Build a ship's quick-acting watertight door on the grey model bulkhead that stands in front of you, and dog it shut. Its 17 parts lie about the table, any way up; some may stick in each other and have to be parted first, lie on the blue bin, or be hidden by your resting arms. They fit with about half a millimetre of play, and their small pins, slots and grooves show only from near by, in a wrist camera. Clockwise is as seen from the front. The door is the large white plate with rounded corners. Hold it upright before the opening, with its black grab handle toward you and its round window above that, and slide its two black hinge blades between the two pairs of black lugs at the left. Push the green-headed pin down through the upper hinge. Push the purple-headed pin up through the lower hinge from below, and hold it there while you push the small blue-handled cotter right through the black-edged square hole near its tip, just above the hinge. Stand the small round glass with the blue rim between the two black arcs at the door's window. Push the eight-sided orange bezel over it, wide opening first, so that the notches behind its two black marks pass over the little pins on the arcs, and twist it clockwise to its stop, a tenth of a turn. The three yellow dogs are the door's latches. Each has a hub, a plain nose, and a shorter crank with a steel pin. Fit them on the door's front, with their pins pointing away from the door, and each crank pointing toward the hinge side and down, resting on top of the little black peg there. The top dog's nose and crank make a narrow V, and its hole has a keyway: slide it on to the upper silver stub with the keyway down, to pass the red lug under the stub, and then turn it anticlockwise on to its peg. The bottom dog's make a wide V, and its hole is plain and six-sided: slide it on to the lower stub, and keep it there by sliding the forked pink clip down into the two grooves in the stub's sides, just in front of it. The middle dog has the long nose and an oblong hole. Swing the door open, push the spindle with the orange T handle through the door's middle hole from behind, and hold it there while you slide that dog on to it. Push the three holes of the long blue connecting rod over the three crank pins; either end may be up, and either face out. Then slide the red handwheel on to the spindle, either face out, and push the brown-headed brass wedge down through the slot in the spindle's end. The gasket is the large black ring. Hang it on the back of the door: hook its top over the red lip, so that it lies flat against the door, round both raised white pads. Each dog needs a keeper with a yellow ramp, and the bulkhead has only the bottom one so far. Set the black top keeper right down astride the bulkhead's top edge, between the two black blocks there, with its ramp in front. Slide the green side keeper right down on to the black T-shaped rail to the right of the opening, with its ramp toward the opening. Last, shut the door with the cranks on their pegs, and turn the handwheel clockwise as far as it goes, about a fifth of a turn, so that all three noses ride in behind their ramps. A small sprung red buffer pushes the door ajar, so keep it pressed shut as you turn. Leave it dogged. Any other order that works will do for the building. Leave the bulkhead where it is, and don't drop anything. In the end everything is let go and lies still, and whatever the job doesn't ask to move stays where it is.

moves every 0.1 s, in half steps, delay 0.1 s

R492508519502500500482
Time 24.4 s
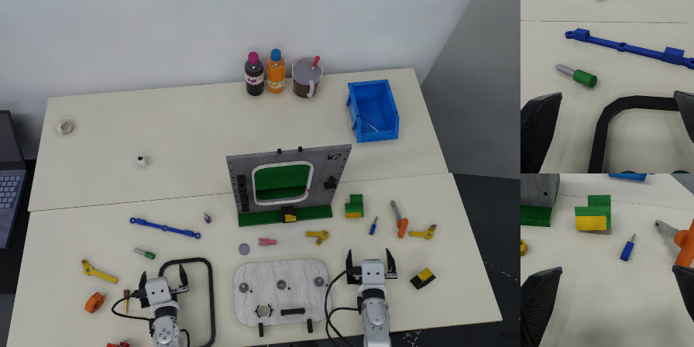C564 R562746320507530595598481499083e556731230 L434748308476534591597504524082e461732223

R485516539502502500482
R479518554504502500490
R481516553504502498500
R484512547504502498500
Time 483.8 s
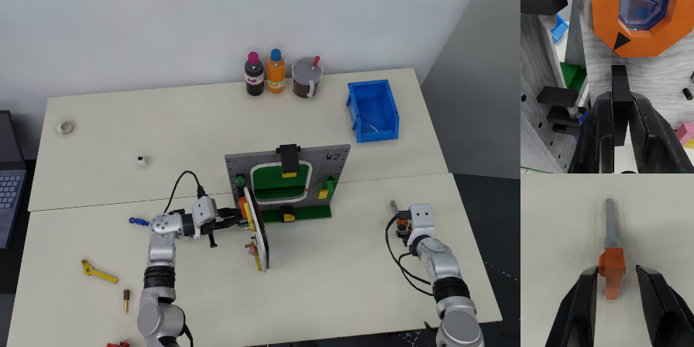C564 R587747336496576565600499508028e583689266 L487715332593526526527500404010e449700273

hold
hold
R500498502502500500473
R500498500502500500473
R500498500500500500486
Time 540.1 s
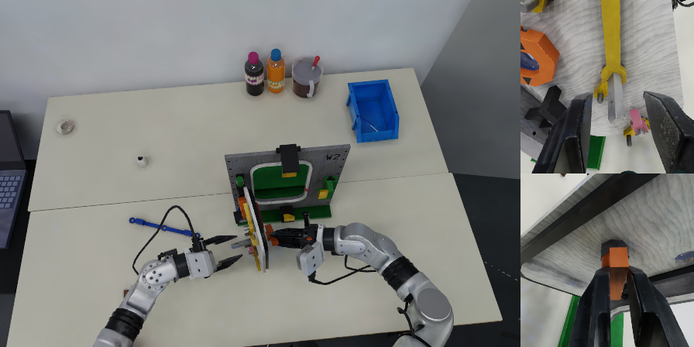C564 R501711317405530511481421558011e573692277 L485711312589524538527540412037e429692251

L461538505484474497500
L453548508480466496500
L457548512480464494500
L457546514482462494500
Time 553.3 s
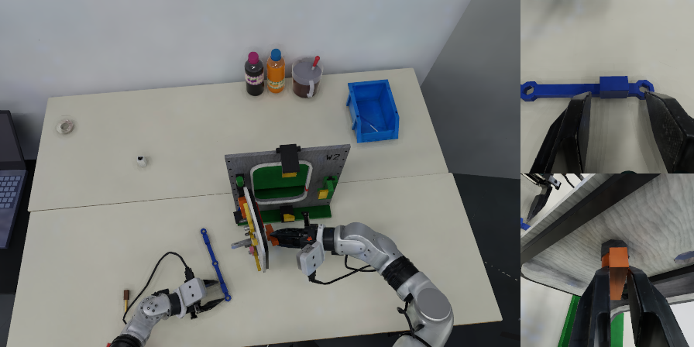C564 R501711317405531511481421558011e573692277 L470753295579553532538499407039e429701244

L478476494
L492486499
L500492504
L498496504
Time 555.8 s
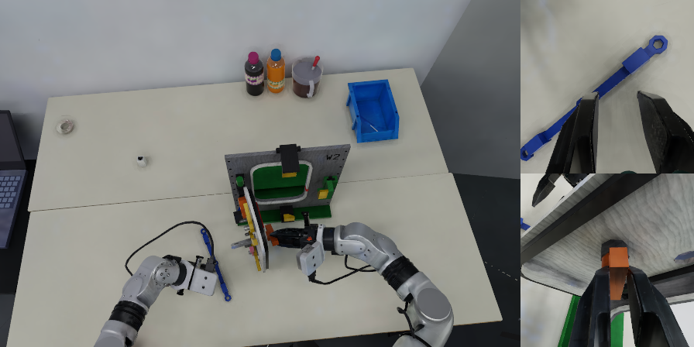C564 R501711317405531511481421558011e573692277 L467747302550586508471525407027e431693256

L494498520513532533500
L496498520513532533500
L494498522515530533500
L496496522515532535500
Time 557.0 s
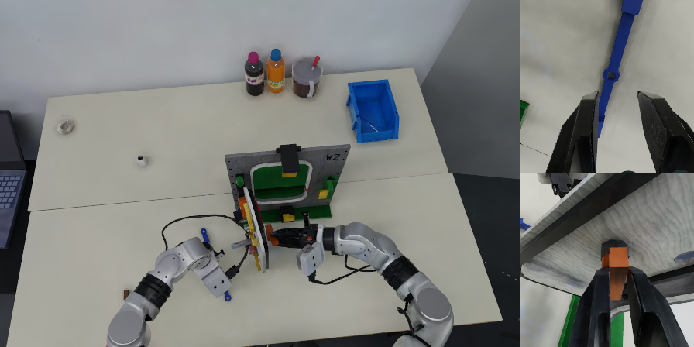C564 R501711317405531511481421558011e573692277 L465746310504599513419511443027e439690267

L498490520512520523500
L500490522512522525500
L500490522514526527500
L500490520512522521500
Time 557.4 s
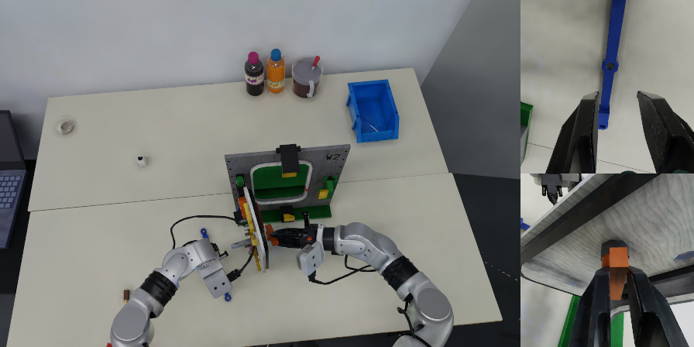C564 R501711317405531511481421558011e573692277 L465745313493598519411502455027e440689269

L499492514509512513500
L503492512505506507500
L505492510506504505500
L503492510506504503500
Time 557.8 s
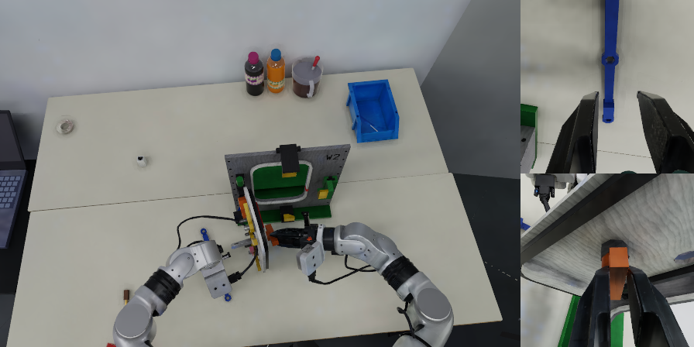C564 R501711317405531511481421558011e573692277 L465745313490597521408499460027e441689269

L501492512
L501494510
L502496504
hold
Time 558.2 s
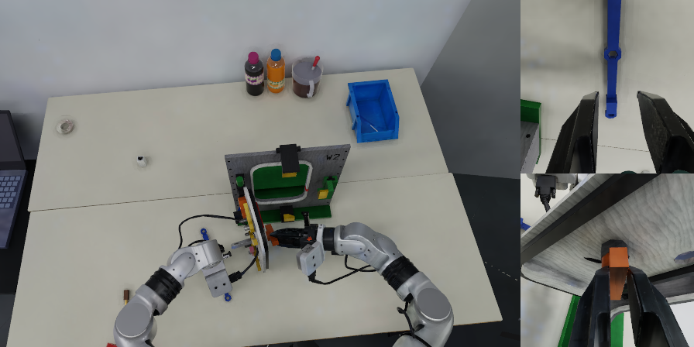C564 R501711317405531511481421558011e573692277 L465745314489597523408499461027e442689270

hold
L497518508
L495534514502498500500
L493536513
L491534507
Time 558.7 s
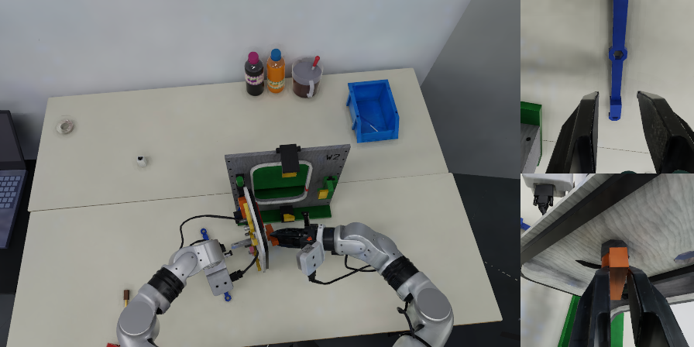C564 R501711317405531511481421558011e573692277 L465748316489596524408499461027e443690271

L493530505
L494528503
L494524503
L496522502
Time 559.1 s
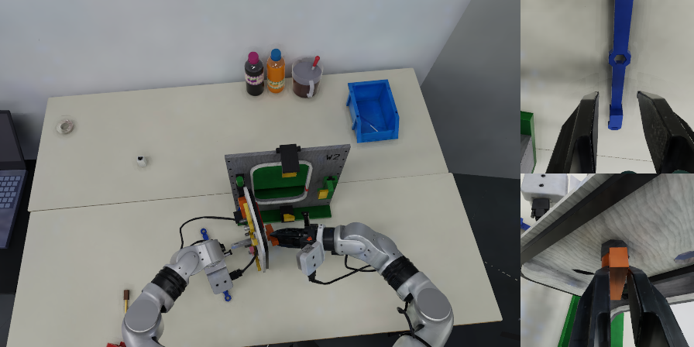C564 R501711317405531511481421558011e573692277 L464752317489596524408500461027e444692271

L496520502
L496520500
L498522500
L498518498
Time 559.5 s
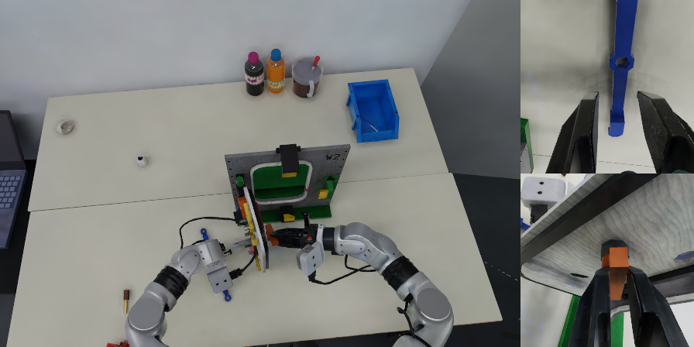C564 R501711317405531511481421558011e573692277 L464755318489596525408500461027e445693272

L498512498
L498508496
L498506496
L500506496
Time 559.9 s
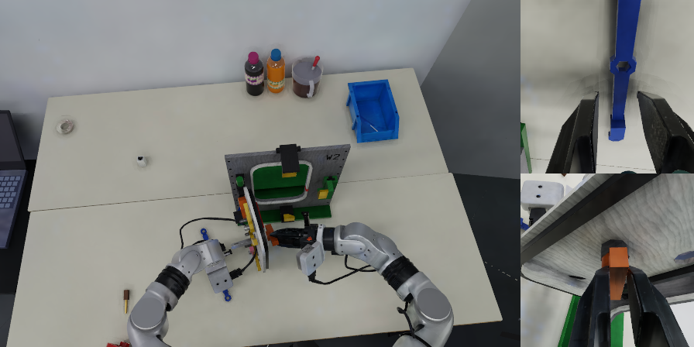C564 R501711317405531511481421558011e573692277 L464756318489596525408500461027e446694272

L498506496
L498504496
L500502496
hold
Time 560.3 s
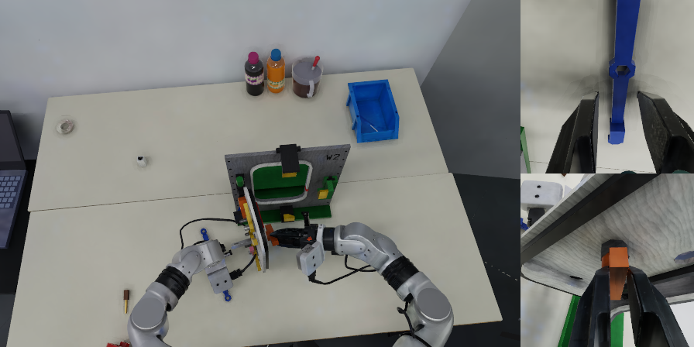C564 R501711317405531511481421558011e573692277 L464756318489596524408499461027e446694272

hold
hold
L500500500502500500473
L500500500502500500473
L500500500500500500487
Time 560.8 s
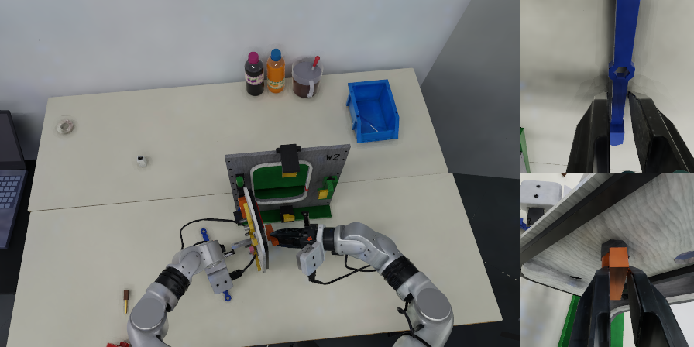C564 R501711317405531511481421558011e573692277 L464756318489596524408499460011e446694272

L498500502500500500491
L500500502500500500491
L500500500500500500491
hold
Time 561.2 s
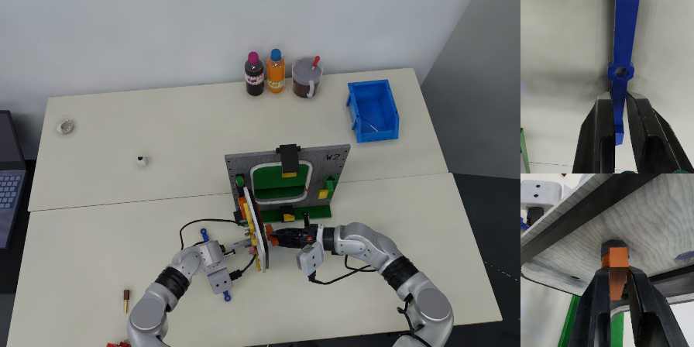C564 R501711317405531511481421558011e573692277 L464756318489596524408499461009e445694272

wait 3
L500484500
L500470502
L502456502
L506454501
L508470499
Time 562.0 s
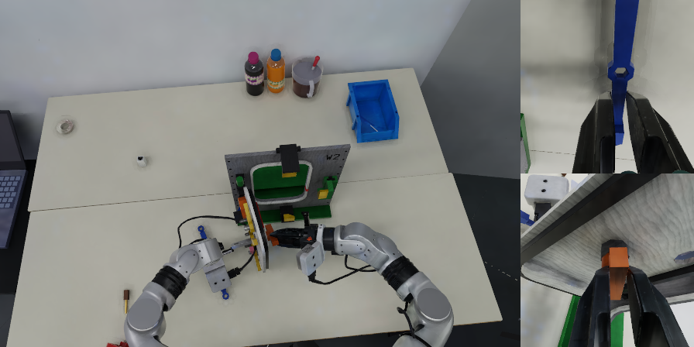C564 R501711317405531511481421558011e573692277 L463751318487596525408498460009e445692272

L508484499
L506492499
L506494499
L506494501
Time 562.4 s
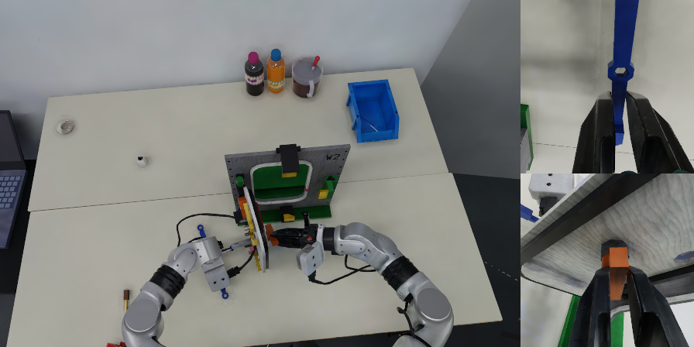C564 R501711317405531511481421558011e573692277 L463750318488596524408498461009e444691272

L506494501
L504496500
L502498500
hold
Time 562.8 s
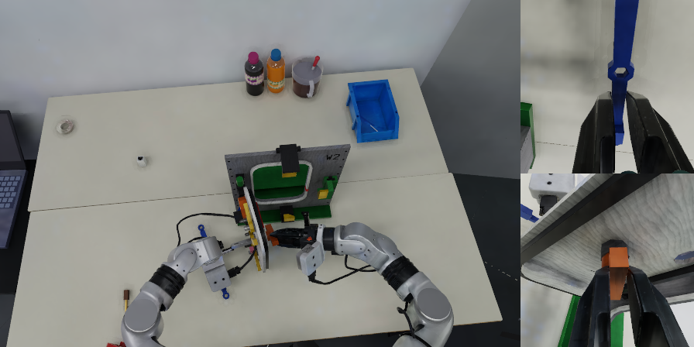C564 R501711317405531511481421558011e573692277 L464749318489596524408499461009e444690271

hold
L479462488493496505491
L458426476485492509491
L454406454476488500491
L461410436471488491491
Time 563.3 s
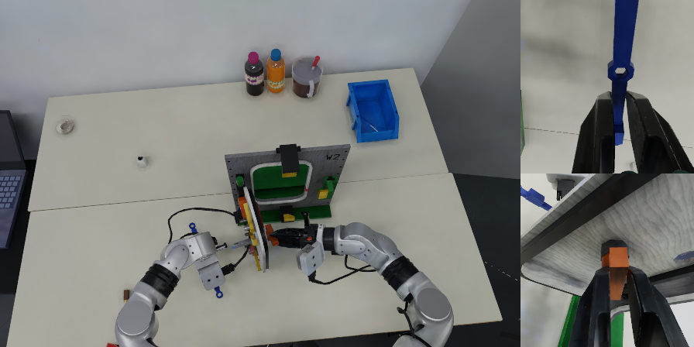C564 R501711317405531511481421558011e573692277 L458738315484597518410494457010e441685269

L476426428470486477491
L496438429473488467491
L514452437475490460491
L523458444480494456491e481470468
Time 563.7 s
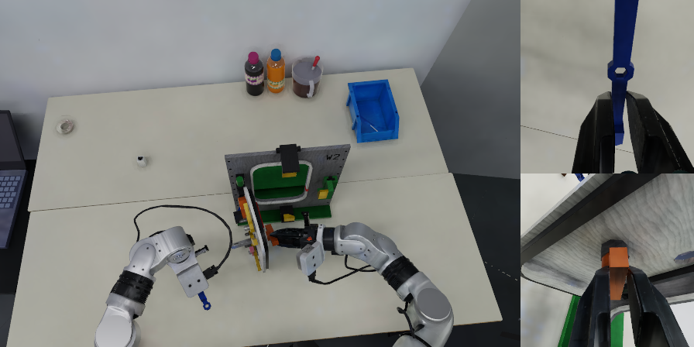C564 R501711317405531511481421558011e573692277 L453727305495600503414498449010e437679264

L528464452484496454491e485474471
L526474454484494454491
L530482460486494455491
L529478468490494453491
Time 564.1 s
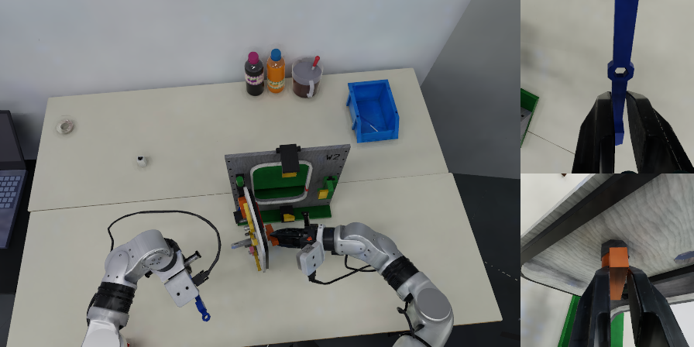C564 R501711317405531511481421558011e573692277 L458719297524597495419517444010e433676258

L524476474492494453491
L524474480494492453491
L521472488496490453491e491498483
L519474492498488454491e493498485
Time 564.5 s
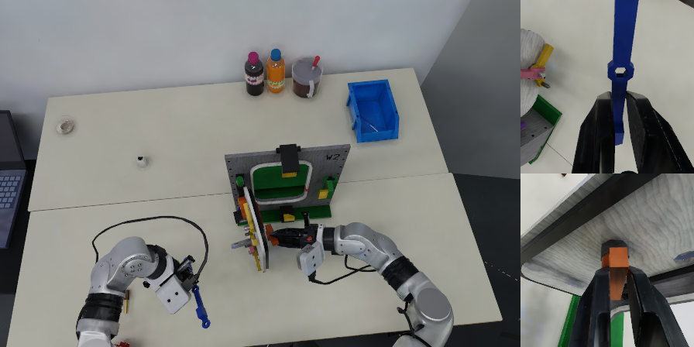C564 R501711317405531511481421558011e573692277 L461715293546588493427534441010e431677255

L514476495498486454491
L510480497496482455491
L508480505496480455491
L505480508496478455491
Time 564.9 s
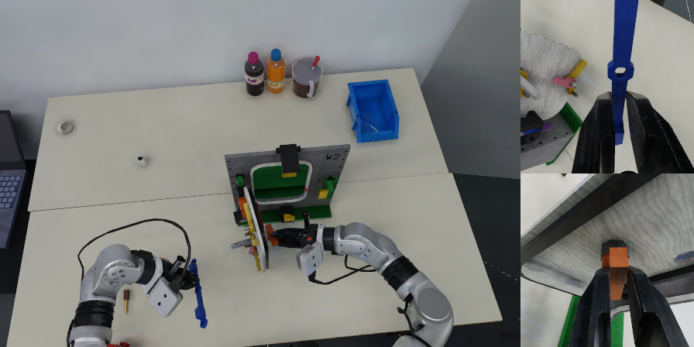C564 R501711317405531511481421558011e573692277 L464710292568573497443551436010e430677252

L501480514496476457491
L499482516494474459491
L498486522491474461491
L496492524487472461491
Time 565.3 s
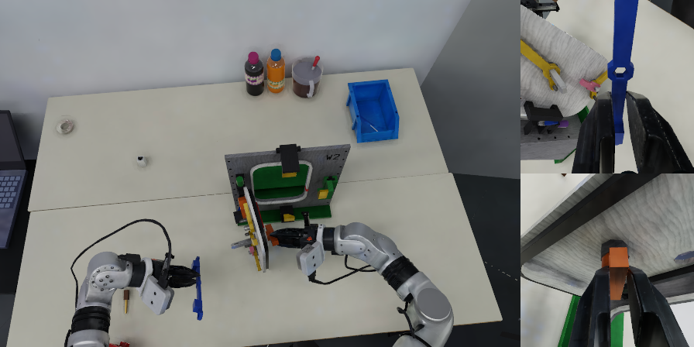C564 R501711317405531511481421558011e573692277 L465706294585552507468560427010e429680251

L496496528485472463491
L495500532481472464491
L499506536479472468491
L499510536475472468491
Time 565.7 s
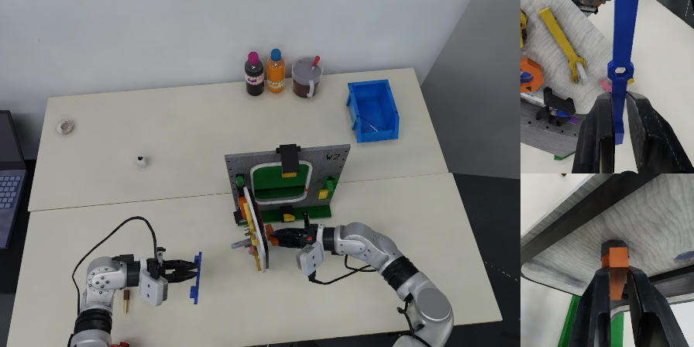C564 R501711317405531511481421558011e573692277 L465705298592537515490559420010e429683251

L501518536471472469491
L505522539468474471491
L510528541466476475491
L516534544464478477491
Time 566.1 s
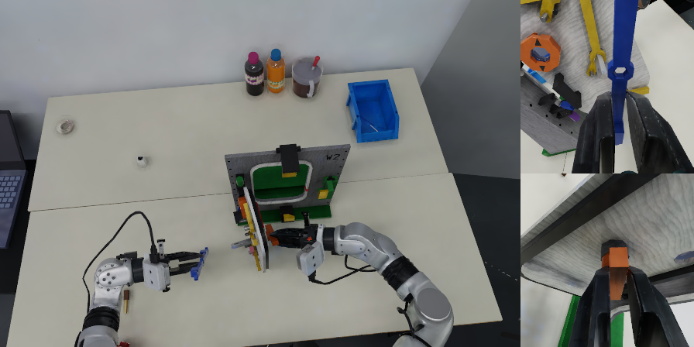C564 R501711317405531511481421558011e573692277 L467707305595523523511545411010e429686253

L522542544460478480491
L528546545457480482491
L533548539459484490491
L535540531464490495491
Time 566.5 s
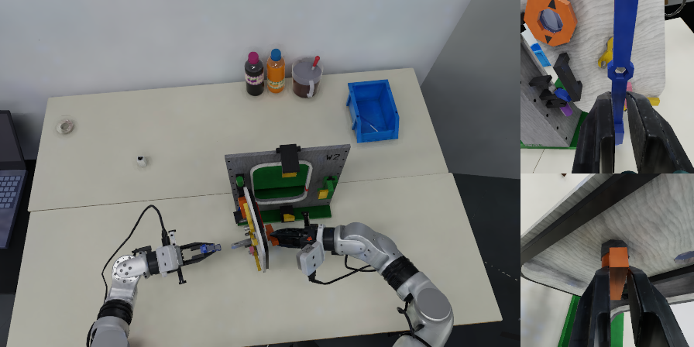C564 R501711317405531511481421558011e573692277 L473713312594518529524523406010e432689258

L528534525472494500491
L523530516478496500491
L517524514484496501491
L511520511486496503491
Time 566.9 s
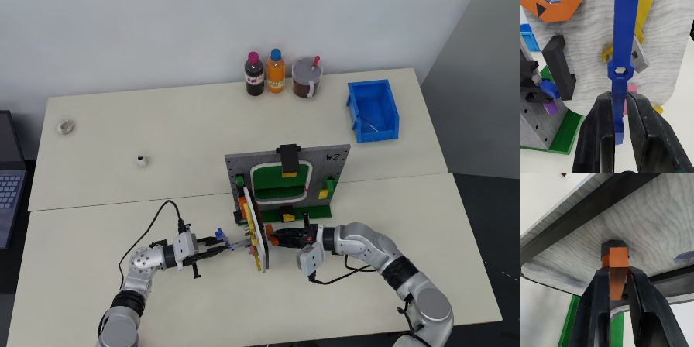C564 R501711317405531511481421558011e573692277 L479717316594521528527508404010e434690261

L511518509488496503491
L509516509490496503491
L512516505490498501491
L512516505492500501491
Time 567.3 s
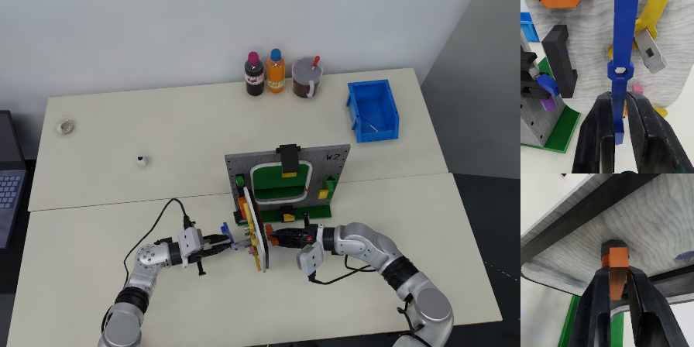C564 R501711317405531511481421558011e573692277 L481719318593523528528503404010e435690263

L512516505492500501491
L508512505494498501491
L500508504
L496506502
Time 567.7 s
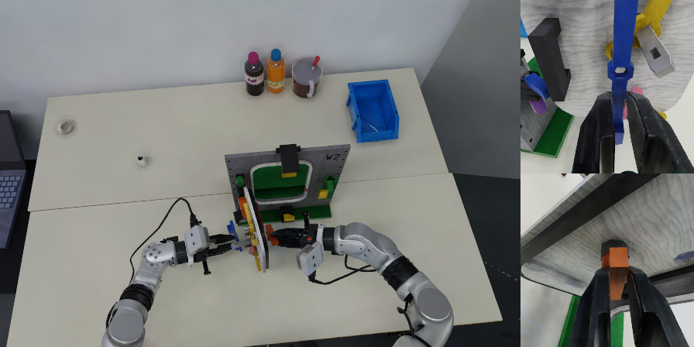C564 R501711317405531511481421558011e573692277 L483721318593525527528500404010e436690264

L496504502
L496504502
L496504500
L498504500
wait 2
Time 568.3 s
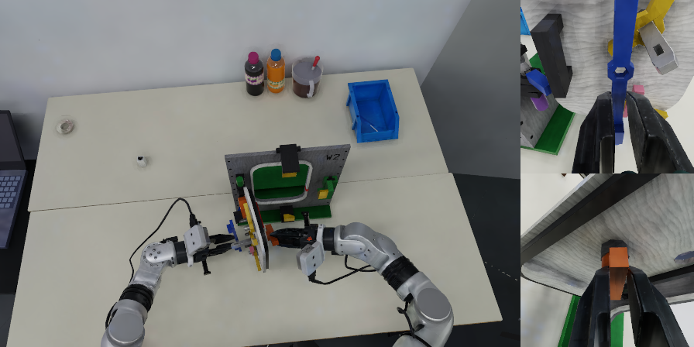C564 R501711317405531511481421558011e573692277 L483721318593525527528499404010e436690264

hold
L504502502500500502491
L508502505500500504491
L512502503
L516502501
L512504499
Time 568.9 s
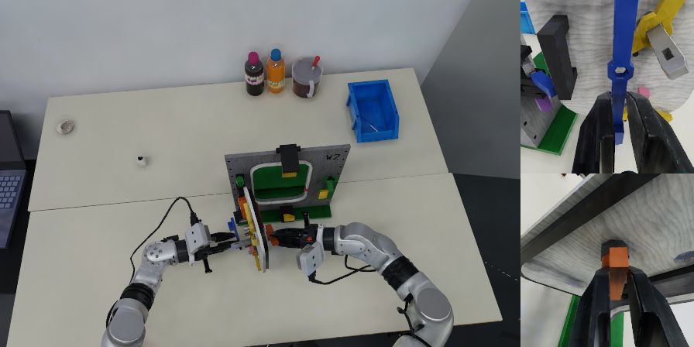C564 R501711317405531511481421558011e573692277 L484721319592526529530499405010e437690265

L508502499
L504502498
hold
hold
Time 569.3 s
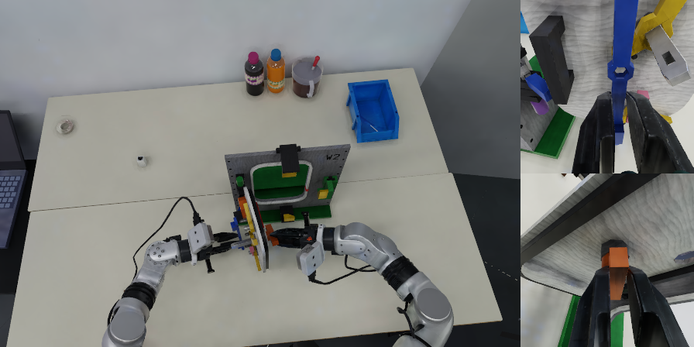C564 R501711317405531511481421558011e573692277 L485721319592526528529499404010e437690265

hold
hold
hold
hold
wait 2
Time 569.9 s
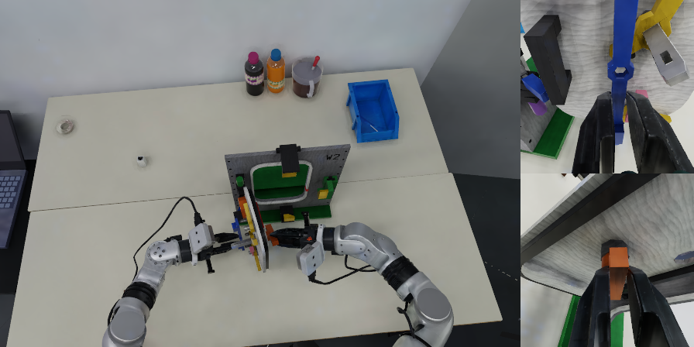C564 R501711317405531511481421558011e573692277 L485722319592527527529499404010e437690265

hold
L504500500
L508500503
L510502503
L512502503
L506502503
hold
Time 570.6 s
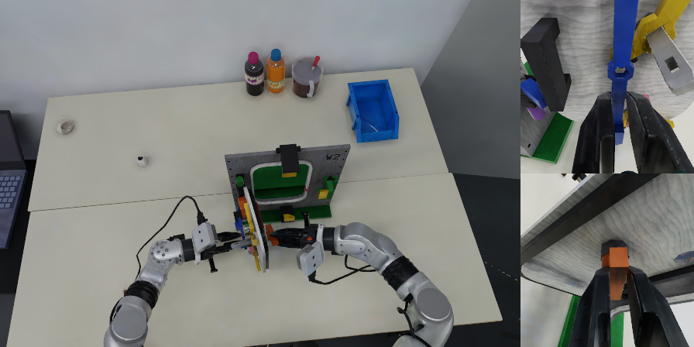C564 R501711317405531511481421558011e573692277 L487722320592527527529499404010e438690266

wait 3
L506500503
L510500505
L516500505
L514500505
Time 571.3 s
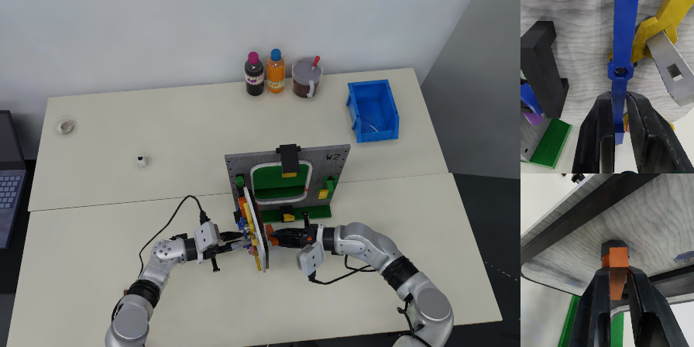C564 R501711317405531511481421558011e573692277 L489722320593527527528499404010e438690266

L508500503
hold
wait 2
R500500498514500503491 L502498502
R500502498527502508491 L502496504
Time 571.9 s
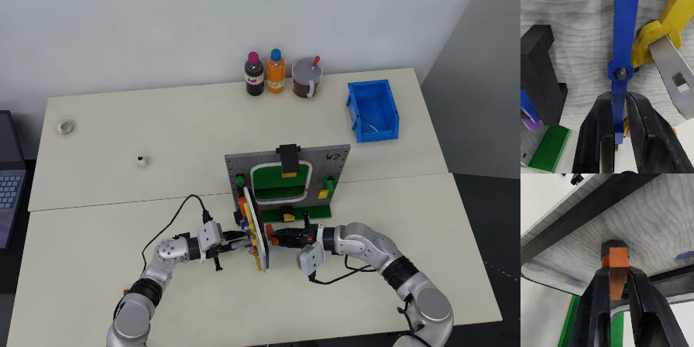C564 R501711317405530511481420558011e573692276 L490722320592527527528499404010e439690267

R500502496537500511491 L500496504
R500502496539500511491
R500502496528500506491
R498500498514500503491
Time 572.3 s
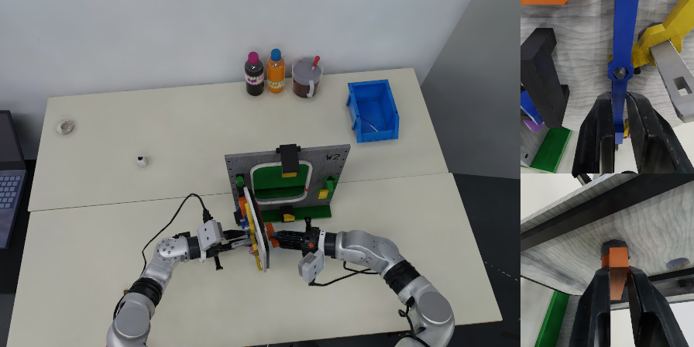C564 R501712317404521517487409539011e574694275 L490721321592527527528500404010e439690267

hold
hold
hold
L500500500500500500516
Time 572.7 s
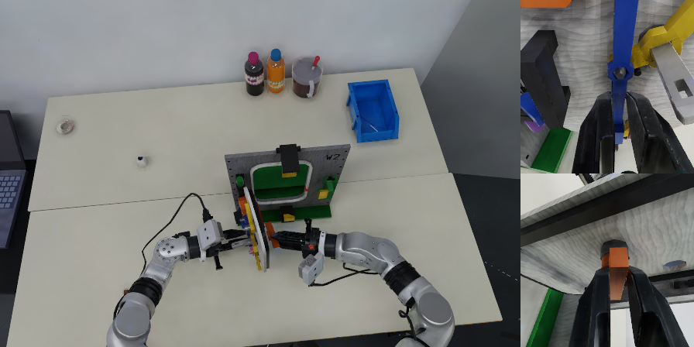C564 R501712317404521518487408538011e574695275 L490721321592527527528500404010e439690267

L500500500500500500516
L500500500500500500512
hold
L484502497
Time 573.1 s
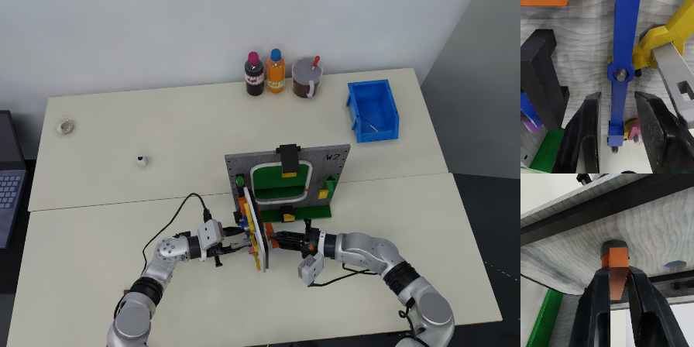C564 R501712317404521518487408538011e574695275 L490721321592527527528499404024e439690267

L475504492
L471502491
L480498496
L484498497
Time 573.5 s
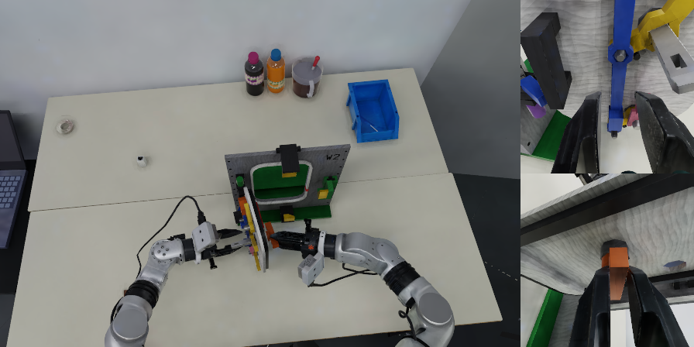C564 R501712317404521518487408538011e574695275 L486723320592528528529499404024e438690266

L482500496
L480500496
L480500496
L480498496
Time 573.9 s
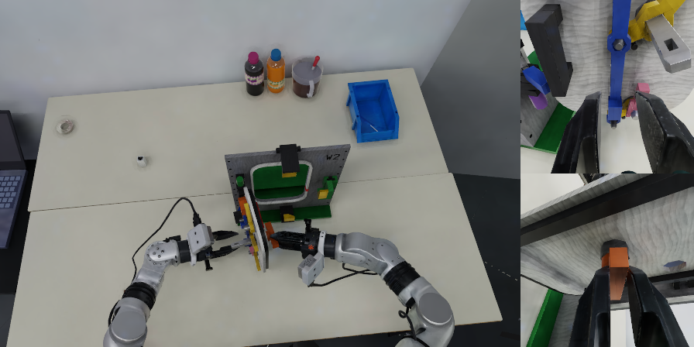C564 R501712317404521518487408538011e574695275 L484723319592528527529499404024e437691265

L484498497
L488498499
L494498499
L496498502
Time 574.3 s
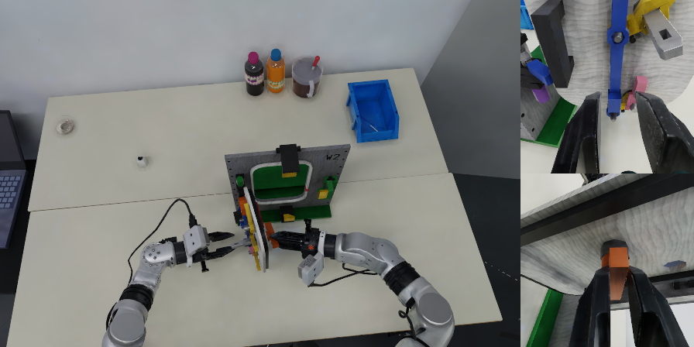C564 R501712317404521518487408538011e574695275 L482723318592527527529499404024e437691264

L496498502
L496498500
hold
hold
hold
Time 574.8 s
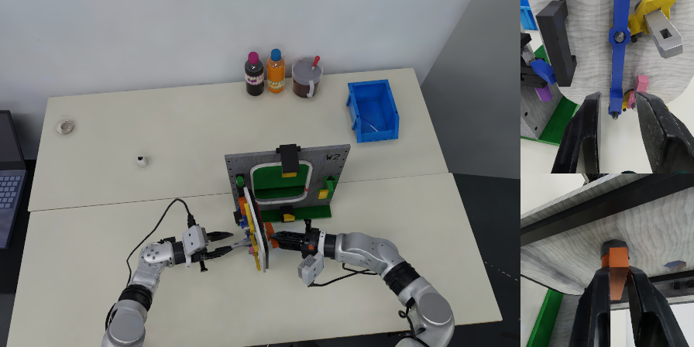C564 R501712317404521518487408538011e574695275 L481723319592527528529500404024e436691264

hold
L484496495500500500540
L467490489500500500540
L453486486500500500540
L451484486502500500525
